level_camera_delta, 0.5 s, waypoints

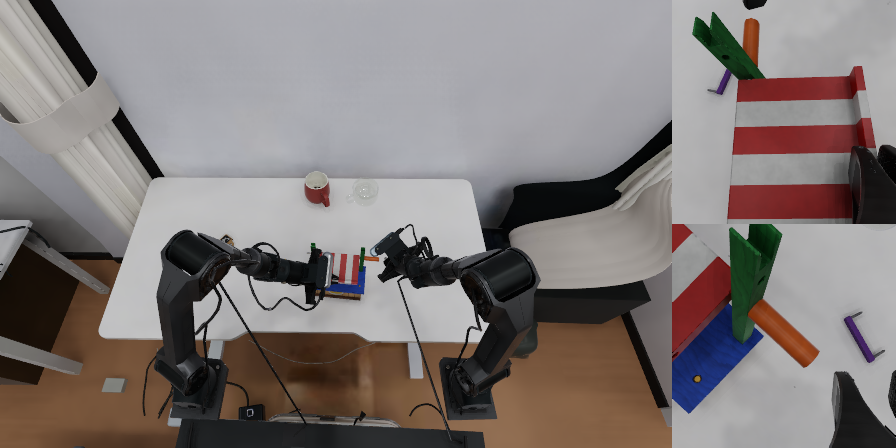R 150 924 457, -20 80 57, 78 -22 59, 24. L -13 934 392, 72 69 12, -10 26 -96, 5. Camera 1090, -1 85 52, 100 1 0

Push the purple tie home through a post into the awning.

R517515504471560531499 L500500500500500500495
